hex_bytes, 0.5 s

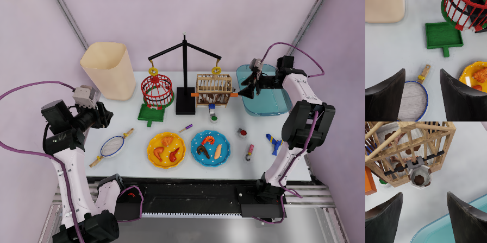R 264 659 577, -84 39 38, 41 -3 91, 58. L -325 580 392, 21 42 88, 98 -4 -22, 45. Camera 849, -2 86 51, 100 3 0

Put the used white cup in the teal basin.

7FB7FD80680080080052B7F37A27878947F57D376B
